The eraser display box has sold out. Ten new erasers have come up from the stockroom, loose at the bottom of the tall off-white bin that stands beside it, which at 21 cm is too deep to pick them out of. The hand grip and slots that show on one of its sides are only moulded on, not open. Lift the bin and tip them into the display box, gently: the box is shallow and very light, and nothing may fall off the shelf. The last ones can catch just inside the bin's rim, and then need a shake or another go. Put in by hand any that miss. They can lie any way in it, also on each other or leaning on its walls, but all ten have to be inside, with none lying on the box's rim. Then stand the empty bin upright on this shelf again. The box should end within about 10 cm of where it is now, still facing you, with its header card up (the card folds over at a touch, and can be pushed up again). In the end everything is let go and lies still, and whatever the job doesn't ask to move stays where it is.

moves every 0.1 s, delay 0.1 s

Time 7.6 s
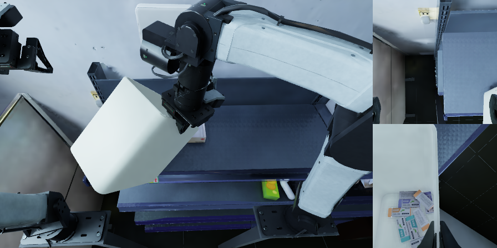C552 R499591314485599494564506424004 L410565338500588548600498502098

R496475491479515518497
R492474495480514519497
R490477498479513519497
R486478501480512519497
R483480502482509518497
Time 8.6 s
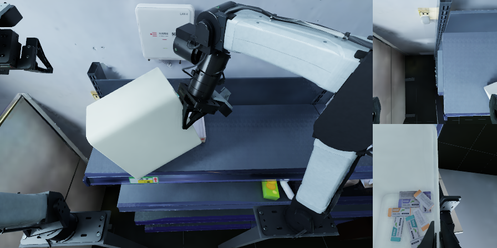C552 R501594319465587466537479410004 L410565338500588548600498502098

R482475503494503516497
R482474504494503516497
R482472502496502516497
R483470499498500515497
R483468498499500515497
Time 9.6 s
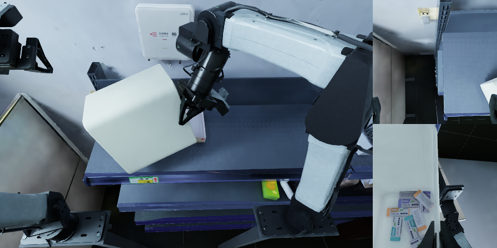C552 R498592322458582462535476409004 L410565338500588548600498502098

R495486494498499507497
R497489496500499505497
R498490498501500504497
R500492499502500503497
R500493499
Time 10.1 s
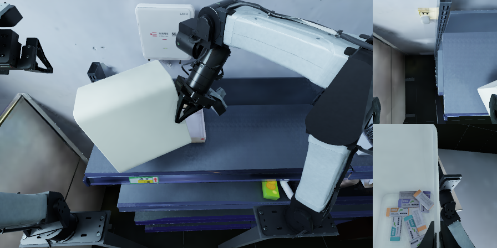C552 R496590321453579460536475410004 L410565338500588548600498502098

R501496499
hold
R500502500
R500503500
R501503500
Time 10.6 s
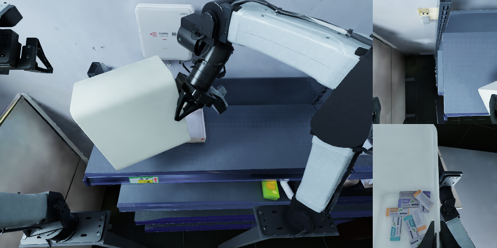C552 R496587321451578461537478410004 L410565338500588548600498502098

R499505503498500499497
R498506507497501500497
R494509515494503501497
R491513522491505503497
R490517525487506504497
R491519526484507504497
R494514522484507505497
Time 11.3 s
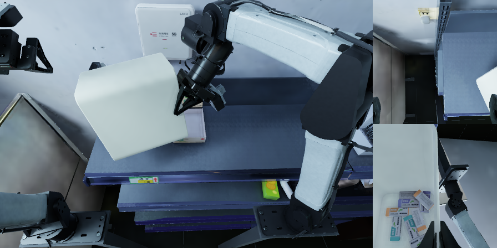C552 R495589328446574460532474409004 L410565338500588548600498502098

R497508518484507507497
R501504512486506509497
R503502509487505511497
R506505504490503513497
R509510499492501514497
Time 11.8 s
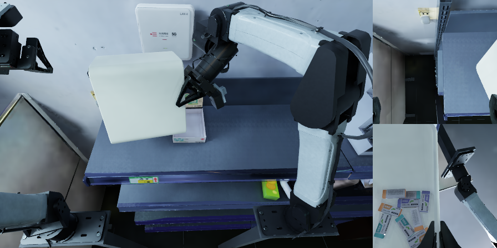C552 R496590335434562457526465410004 L410565338500588548600498502098

R511510494498499513497
R510504491504498513497
R508499489509497513497
R507500488510496511497
R506504489510495509497
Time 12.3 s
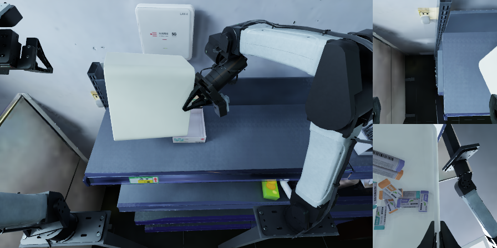C552 R500595336426555460529473408004 L410565338500588548600498502098

R505506489510495508497
R506509490510496507497
R506509491509496507497
R507509492507497507497
R507510493506497507497
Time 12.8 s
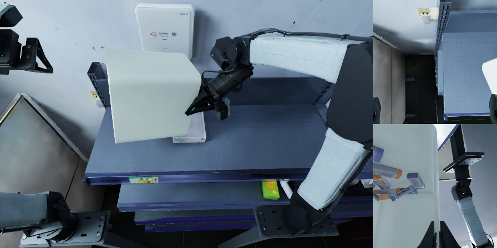C552 R502597334423553466535492407004 L410565338500588548600498502098

R507510492504498507497
R506509492503498508497
R506507492501498508497
R505506492500499509497
R505506492499499509497
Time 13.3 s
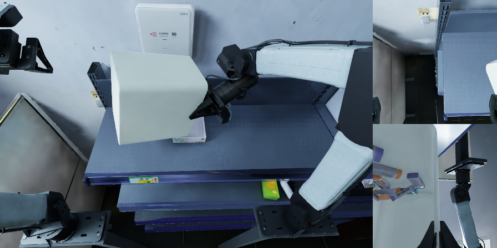C552 R505600333419550470536502407004 L410565338500588548600498502098

R505504491498499508497
R504503492497499508497
R503502493497499508497
R503502494496499508497
R504502494496499507497
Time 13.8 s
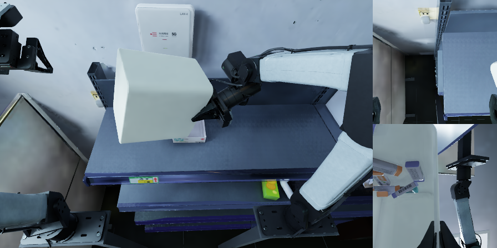C552 R506602333415544471535505406004 L410565338500588548600498502098

R504502495496500507497
R504503495495500507497
R504503494495500506497
R504504494495500506497
R505506495495500505497
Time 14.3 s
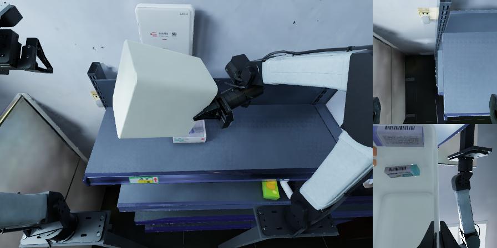C552 R507601333411536471534507406004 L410565338500588548600498502098

R507507495494501505497
R508509495493501505497
R508511494493501504497
R508512495493501505497
R509513495492502505497
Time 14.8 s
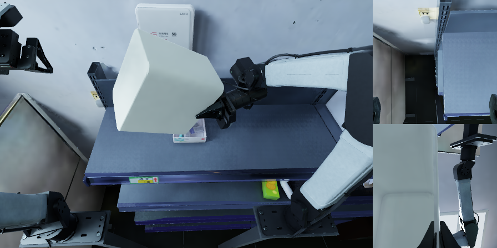C552 R509599333408526472532509406004 L410565338500588548600498502098

R510513495491502506497
R510513494490502506497
R508513495491501506497
R507513495491501505497
R505515495492501502497
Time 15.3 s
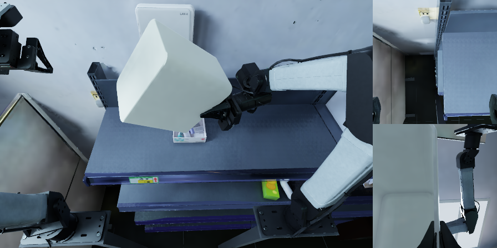C552 R512597333405514473528511405004 L410565338500588548600498502098

R503519495491500500497
R502519495491500498497
R502519496491500497497
R502520496491500496497
R502518497493500496497
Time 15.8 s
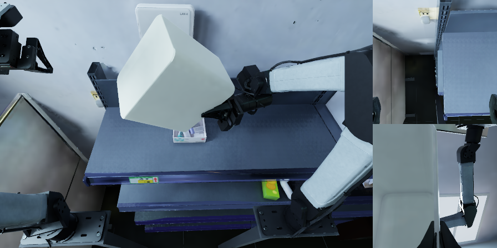C552 R513598333404510473528510404004 L410565338500588548600498502098

R501513498496500497497
R501507499
R500504499
R500503500
R500503499
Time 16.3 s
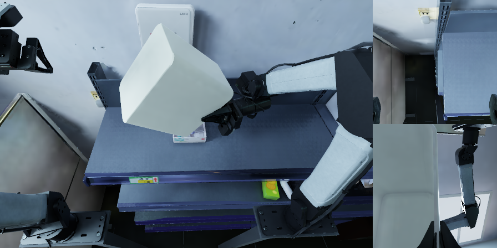C552 R513601332404511473528505404004 L410565338500588548600498502098

hold
hold
hold
hold
hold
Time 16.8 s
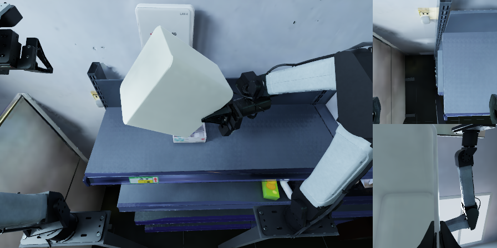C552 R513602332405512473528504404004 L410565338500588548600498502098

R497499500501500498497
R495498500503499497497
R489492500506496493497
R484485500511494490497
R477478503520491489497
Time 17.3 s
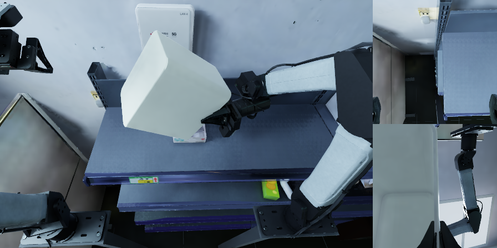C552 R512603332406517471529500404004 L410565338500588548600498502098

R475475504526490489497
R477474504527490488497
R478473503528490487497
R480473505530490487497
R481473505530490487497
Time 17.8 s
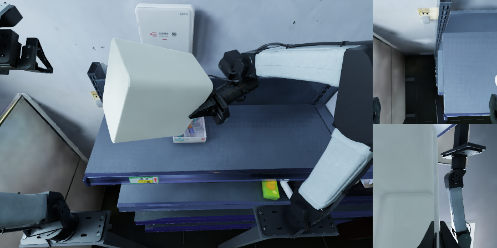C552 R503597332415540464543511410004 L410565338500588548600498502098

R483475506530491487497
R484478508529491487497
R485480509529492487497
R486482510529492487497
R487486511528492487497
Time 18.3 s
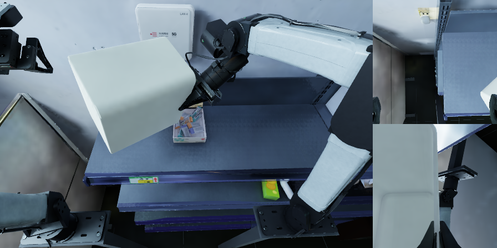C552 R497588331429564470557527423004 L410565338500588548600498502098

R488488512528492486497
R489487513528492487497
R489486513529493487497
R490485514530493488497
R490485514530493487497
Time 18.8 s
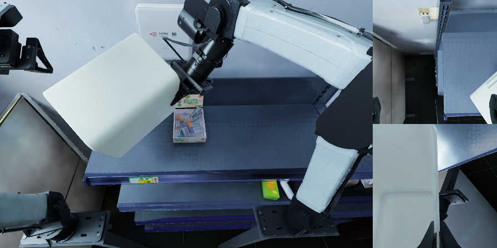C552 R491585332444581483571536439004 L410565338500588548600498502098

R492485515529494487497
R492486517530494487497
R492486518530494488497
R493485518531494488497
R493484519531495487497
